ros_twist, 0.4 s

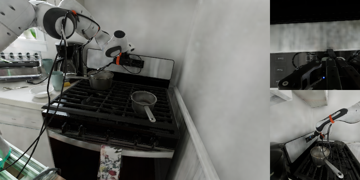R 890 -117 197, 69 15 -71, -21 98 0, 0. Camera -110 -602 473, 85 32 -41, 40 -91 12

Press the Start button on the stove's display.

twist: {linear: {x: -0.080, y: -0.022, z: 0.023}, angular: {x: -0.01, y: 0.00, z: -0.01}}
gripper: {position: 0.040}
